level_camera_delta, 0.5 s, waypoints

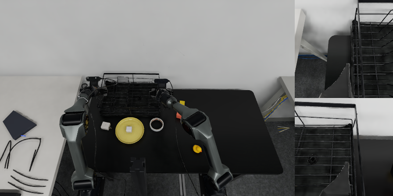R 81 932 689, 3 74 68, 100 -2 -1, 70. L -312 930 694, 2 79 62, 100 -1 -2, 68. Camera 1090, -1 82 57, 100 1 0

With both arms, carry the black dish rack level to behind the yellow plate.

R499476484499500501501 L495473487500499502502
